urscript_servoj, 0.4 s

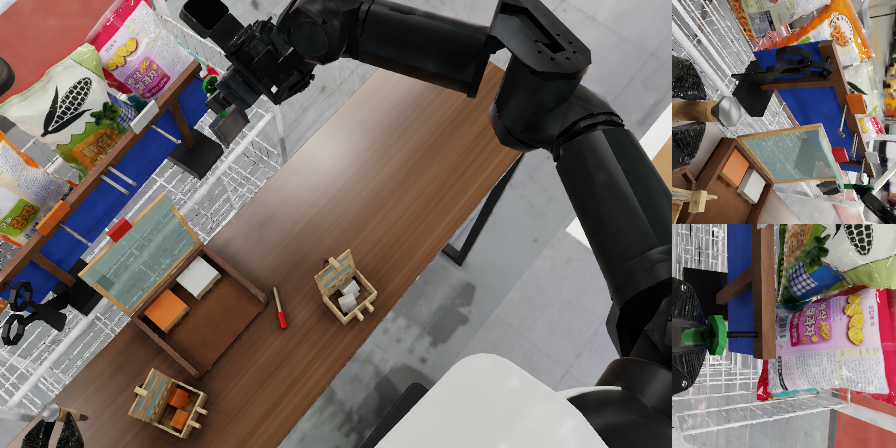R joints 100 -142 -106 -61 -98 54 -25, 687 -270 187, 56 7 -83, 12 -99 0, 14. L joints -59 77 -94 -101 68 -11 -14, 502 234 161, 62 -65 -44, -73 -69 -1, 18. Camera 169 43 1054, 24 -29 -93, -76 -65 0
servoj([1.7494, -2.4747, -1.8564, -1.0567, -1.7084, 0.9421, -0.4343]) # right
rq_move(219) # right
servoj([-1.0317, 1.3371, -1.6456, -1.7611, 1.1829, -0.1839, -0.2409]) # left
rq_move(210) # left

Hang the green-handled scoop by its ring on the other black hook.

servoj([1.8047, -2.4406, -1.8608, -1.1317, -1.6710, 0.8239, -0.4310]) # right
rq_move(255) # right
rq_move(255) # left
